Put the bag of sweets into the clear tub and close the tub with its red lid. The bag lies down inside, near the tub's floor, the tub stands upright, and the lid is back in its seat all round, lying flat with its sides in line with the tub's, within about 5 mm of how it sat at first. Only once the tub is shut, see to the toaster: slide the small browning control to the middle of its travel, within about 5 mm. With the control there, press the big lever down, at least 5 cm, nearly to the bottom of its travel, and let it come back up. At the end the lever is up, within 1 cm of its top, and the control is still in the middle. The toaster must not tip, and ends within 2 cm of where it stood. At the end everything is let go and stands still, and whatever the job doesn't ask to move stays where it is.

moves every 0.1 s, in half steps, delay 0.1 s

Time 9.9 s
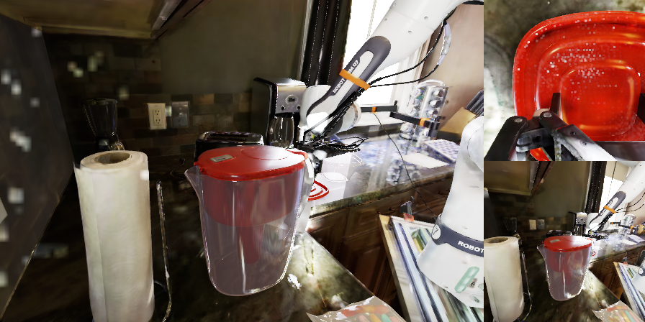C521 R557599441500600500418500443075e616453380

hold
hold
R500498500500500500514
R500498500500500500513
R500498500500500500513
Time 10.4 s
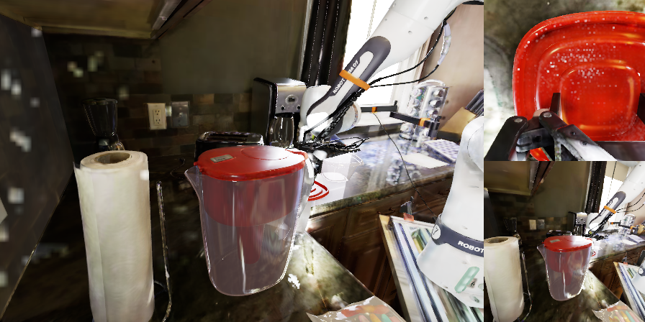C521 R557599441500600500418500443078e616453380

R500498500500500500506
R500484500
R500470500
R501430494
R503394486
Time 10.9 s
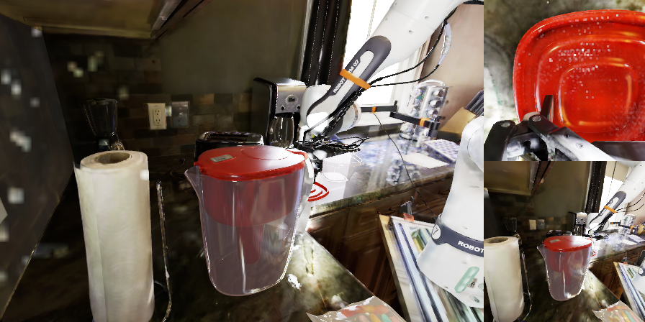C521 R556598441499600500418499443088e617453379

R508376457500490498500
R511370431501482496500
R517392387503472497500
R525416354503464497500
R532440331505458497500
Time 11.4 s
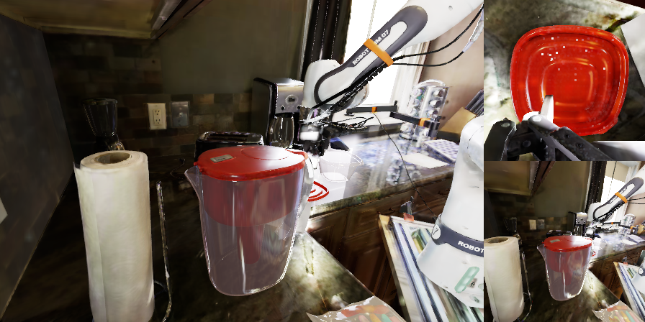C521 R555581432498600498424497435088e633451369

R538452324505454497500
R541458325507452497500
R541458329507450497500
R538462330507450497500
R532464331504450499500
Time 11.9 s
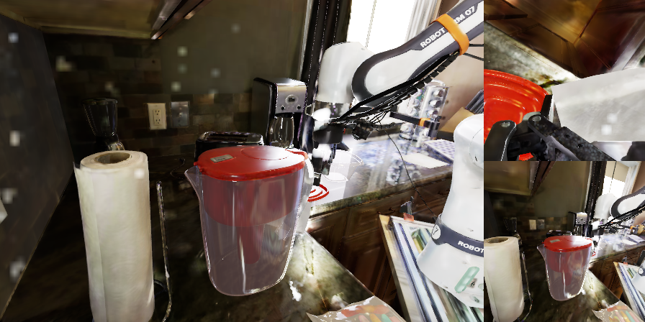C521 R557573399499600498447498415088e655455358

R528470330504450499500
R525474333504452499500
R521480335504454499500
R516486336504456499500
R512494337504456499500
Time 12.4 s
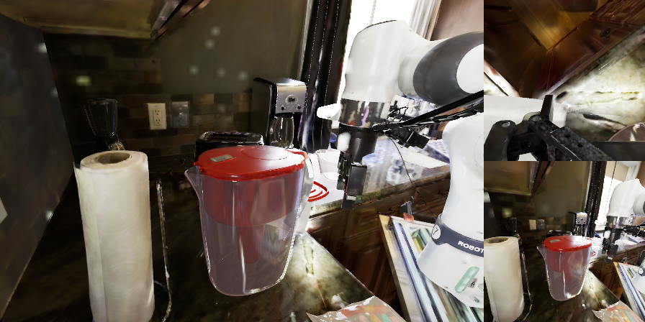C521 R558569365498600498479498402088e671461361

R508500338505458497500
R500504338505456497500
R489510338507456497500
R482530352505462497500
R481552367505466495500
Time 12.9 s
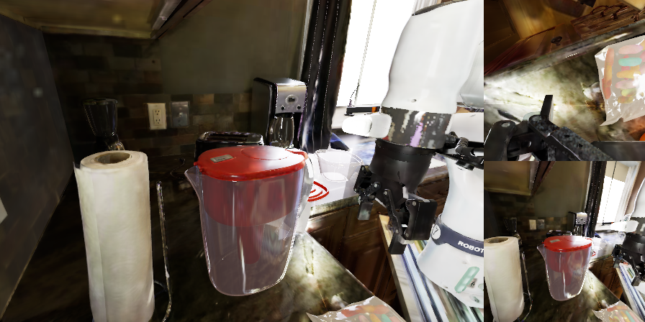C521 R560569334497600498511499401088e669460367

R482572406504480493500
R486582435504490493500
R488572462503498495500
R491554477503502495500
R493530486503504497500
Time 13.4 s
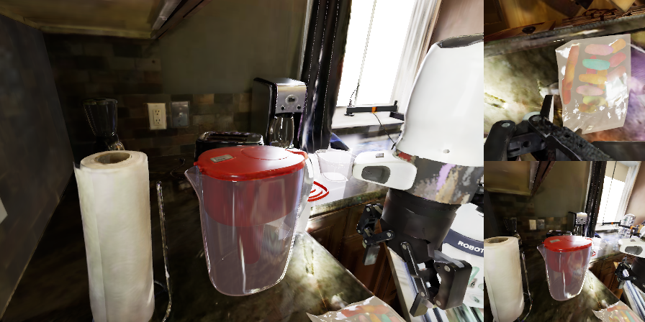C521 R559580320498600499525500403088e652453364

R492514490502506498500
R492502492502506500500
R491498494502506500500
R493498494502506500500
R493498494502506500500
